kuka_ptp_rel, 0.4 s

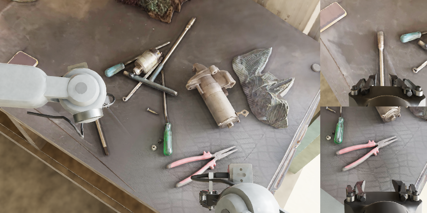R joints 54 41 -117 121 124 -20 31, 413 -169 64, 30 16 -94, 48 -88 0, 66. L joints -10 -43 63 -105 -139 -18 -86, 476 238 60, 29 31 -91, 72 -69 0, 31. Camera 143 -148 956, 41 22 -88, 47 -88 0

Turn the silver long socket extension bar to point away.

R: PTP_REL {A1 -5.29, A2 7.24, A3 7.08, A4 -1.60, A5 17.92, A6 12.30, A7 13.31}
R: GRIP(65.7)
L: PTP_REL {A1 -1.65, A2 -0.27, A3 3.09, A4 1.75, A5 -2.08, A6 -0.54, A7 2.73}
L: GRIP(31.4)
